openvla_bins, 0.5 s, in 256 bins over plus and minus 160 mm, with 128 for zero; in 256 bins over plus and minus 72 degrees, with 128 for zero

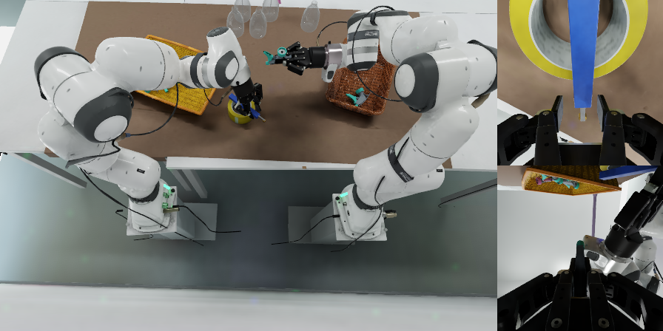R 108 -385 1040, -100 6 -3, 6 94 -33, 14. L 24 -205 1107, 34 55 76, 65 -72 24, 41. Camera 1054, 0 -33 -94

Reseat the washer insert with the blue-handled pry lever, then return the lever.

128 128 128 128 128 128 1 128 129 130 128 128 128 118
